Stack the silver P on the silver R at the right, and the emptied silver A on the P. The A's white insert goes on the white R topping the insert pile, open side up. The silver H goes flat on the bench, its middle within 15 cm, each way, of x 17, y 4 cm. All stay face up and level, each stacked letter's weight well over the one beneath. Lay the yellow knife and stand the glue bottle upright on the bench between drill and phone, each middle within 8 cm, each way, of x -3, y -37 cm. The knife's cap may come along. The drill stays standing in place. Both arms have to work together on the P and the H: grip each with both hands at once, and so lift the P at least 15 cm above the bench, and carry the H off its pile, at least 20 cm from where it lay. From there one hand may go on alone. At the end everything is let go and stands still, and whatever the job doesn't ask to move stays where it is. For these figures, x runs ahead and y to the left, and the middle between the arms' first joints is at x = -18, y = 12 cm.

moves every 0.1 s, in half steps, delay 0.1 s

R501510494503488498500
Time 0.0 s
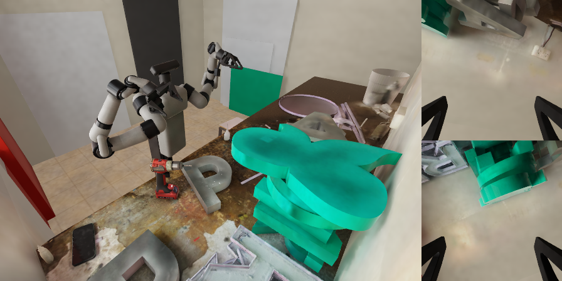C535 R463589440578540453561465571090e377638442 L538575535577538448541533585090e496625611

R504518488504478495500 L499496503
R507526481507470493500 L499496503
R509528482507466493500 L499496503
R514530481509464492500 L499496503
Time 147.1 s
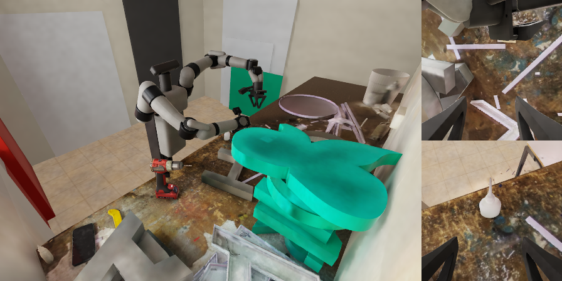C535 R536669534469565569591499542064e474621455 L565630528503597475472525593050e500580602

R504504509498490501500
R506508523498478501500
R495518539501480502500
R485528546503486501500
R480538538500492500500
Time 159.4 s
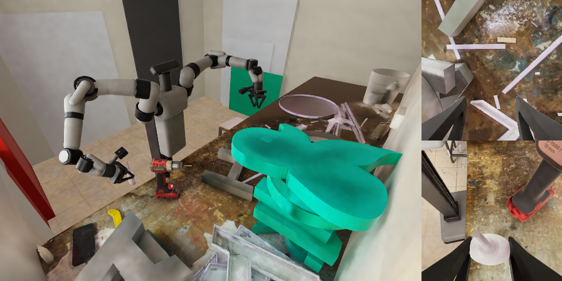C535 R408668426555568549569497427036e371577459 L565630528503597475472525593050e500580602

R499540469504504502500
R501538473504504502500
R500536476503504501500
R499536481503502501500
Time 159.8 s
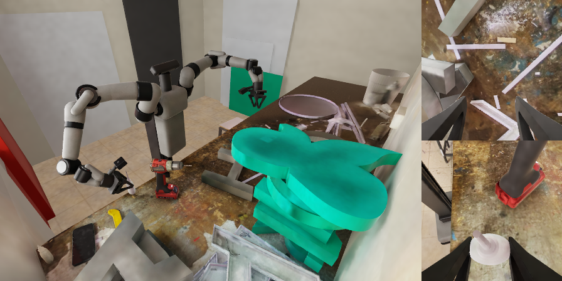C535 R408674419557567547565498424036e376582450 L565630528503597475472525593050e500580602

R500536483504502502500
R500534486
R501532487503502501500
R501530490
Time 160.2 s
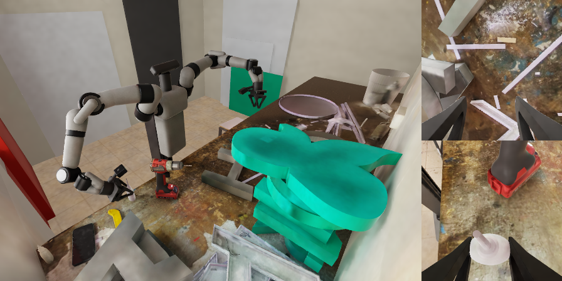C535 R408681414557567547563500423036e380587443 L565630528503597475472525593050e500580602

R501526494
R501520497
R499516498
R499514498
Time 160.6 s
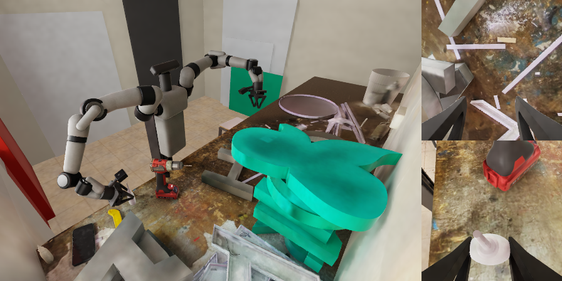C535 R409685413558567547563500422036e383590439 L565630528503597475472525593050e500580602

R499516498501502502500
R502514499
R500514500
R497516499
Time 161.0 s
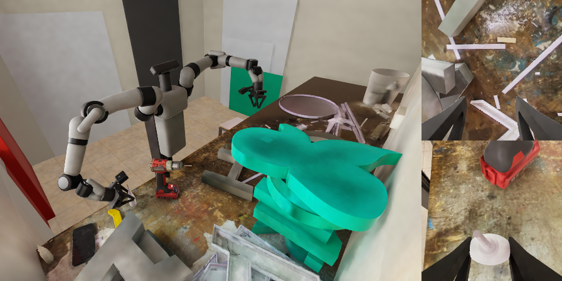C535 R409687412558567546562501422036e384592438 L565630528503597475472525593050e500580602

R498512501
R501504502
hold
hold
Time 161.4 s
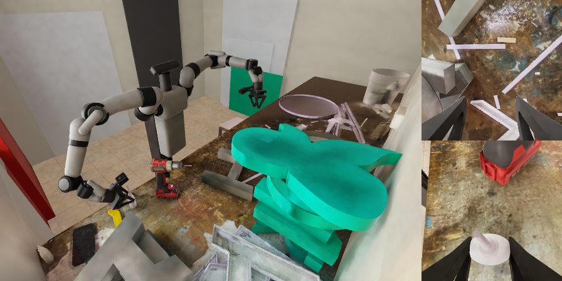C535 R409689412558567546562501421036e385593437 L565630528503597475472525593050e500580602

hold
R501504502501498497500
R503508498501496497500
R502514499
R502514503
R499512506
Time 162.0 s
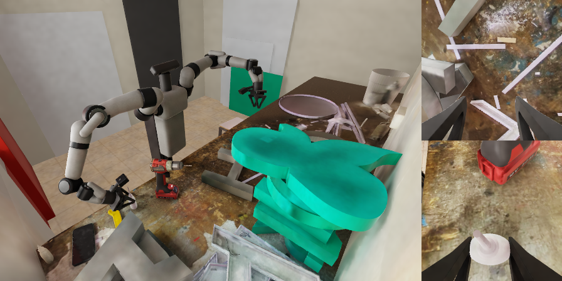C535 R410690411558566547563500422036e386595436 L565630528503597475472525593050e500580602

R497512502
R497514502
R498514504
R500500500
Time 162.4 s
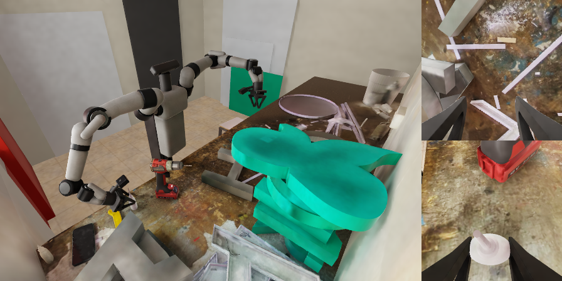C535 R409691411559566547563499422036e387597435 L565630528503597475472525593050e500580602

R500500500500500500500
hold
R497502502
R498500501
R499496503
R498496501
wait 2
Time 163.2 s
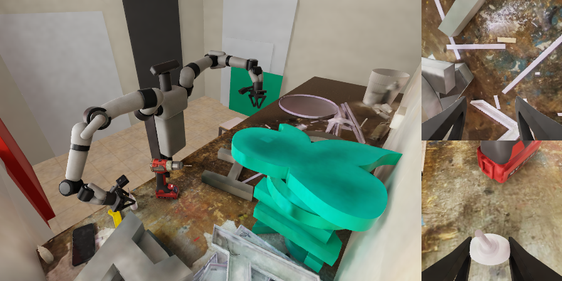C535 R409691411559566547563499422036e387597435 L565630528503597475472525593050e500580602

hold
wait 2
R498500501500500500530
R498500501500500500529
R499500503500500500518
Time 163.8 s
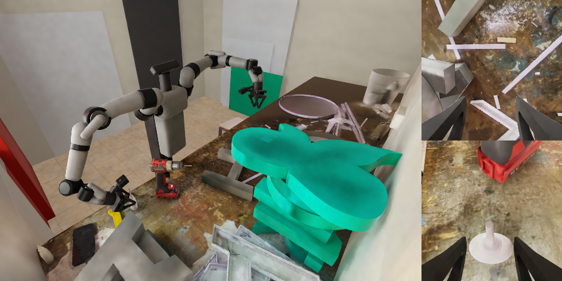C535 R409691411559566547563499422055e386597435 L565630528503597475472525593050e500580602

hold
hold
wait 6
R495494496
R489488491
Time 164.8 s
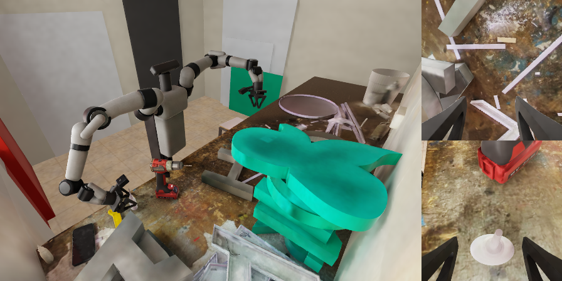C535 R409691411559566547563499422065e386596435 L565630528503597475472525593050e500580602

R478474481
R471462474
R464452476
R466448477
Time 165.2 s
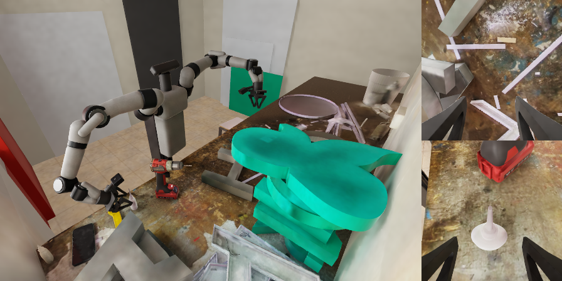C535 R406685408559566547563499422065e385595436 L565630528503597475472525593050e500580602

R474440479
R478438486
R486436490
R491432487
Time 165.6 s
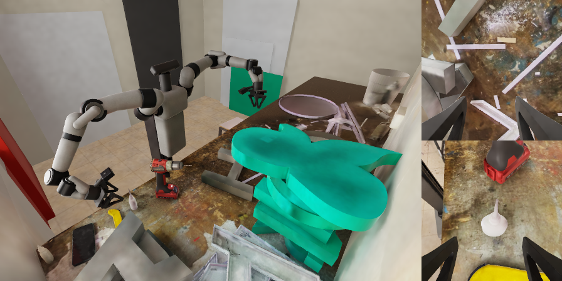C535 R400674405558566547563501422065e382589440 L565630528503597475472525593050e500580602

R496438491
R496444493
R498460497
R498472497
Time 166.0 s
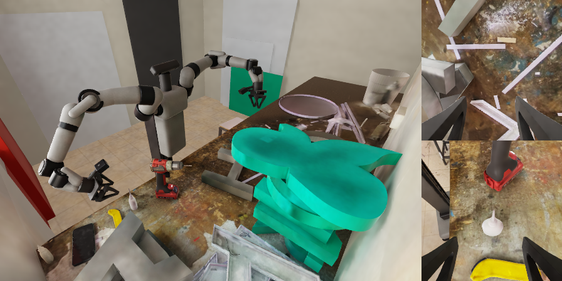C535 R399662404558566547563500422065e379583445 L565630528503597475472525593050e500580602

R501486497
R502492496e507494496
R503496498e507496493
R495504503
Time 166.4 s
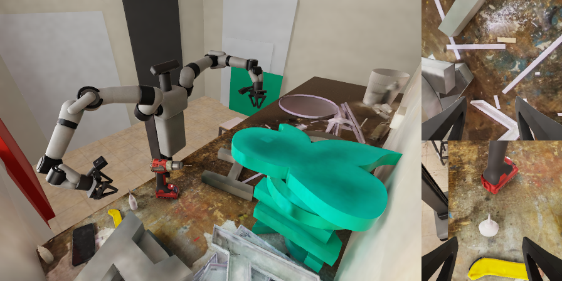C535 R400659402559566546562498422065e379581446 L565630528503597475472525593050e500580602

R492506506
hold
hold
hold
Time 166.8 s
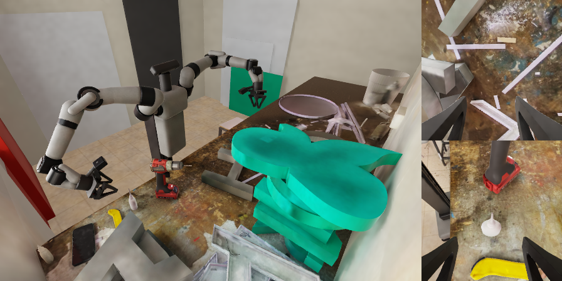C535 R399659403559566546562499422065e379581446 L565630528503597475472525593050e500580602

hold
hold
hold
hold
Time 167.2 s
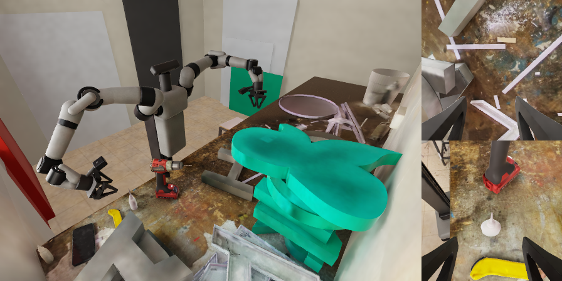C535 R399659403559566546563499422065e379581446 L565630528503597475472525593050e500580602

hold
hold
hold
hold
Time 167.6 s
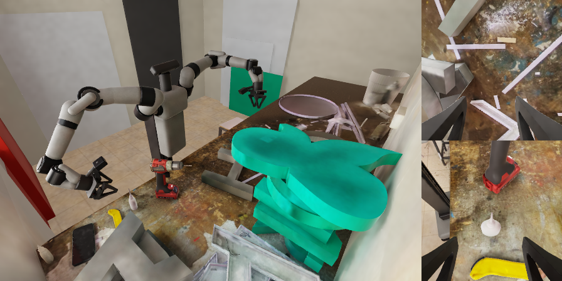C535 R399659403559566546563499422065e379581446 L565630528503597475472525593050e500580602

hold
hold
hold
hold
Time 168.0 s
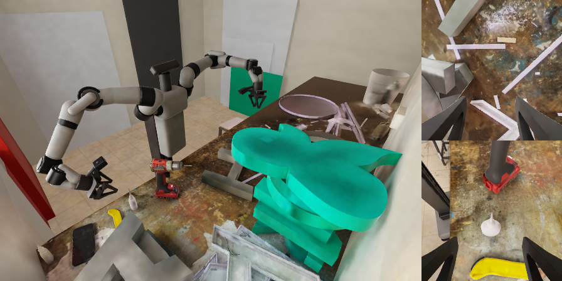C535 R399659403559566546563499422065e379581446 L565630528503597475472525593050e500580602

done
